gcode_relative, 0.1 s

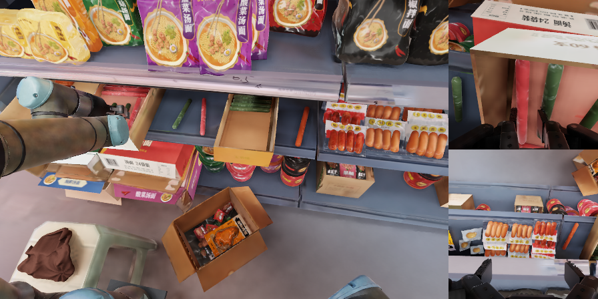R 379 -360 426, 49 1 -87, -3 100 0, 88. L 565 511 99, 51 -12 -85, -7 98 -18, 27. Camera 80 2 745, 51 17 -84, 18 -98 -9

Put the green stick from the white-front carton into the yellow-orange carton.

T2 G91 G1 X-3.0 Y6.5 Z-2.0 A2.4 B0.6 C0.0 S26.4
